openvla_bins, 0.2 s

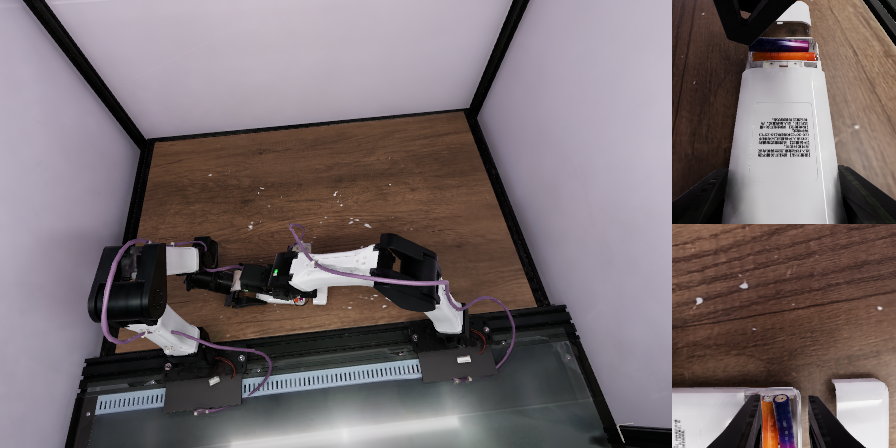R -92 152 915, 4 12 99, 100 4 -5, 24. L -194 182 938, 84 30 45, -7 88 -47, 53. Camera 921, -2 -48 -88

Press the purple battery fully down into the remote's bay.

129 130 134 128 132 127 67 129 128 128 128 128 128 31
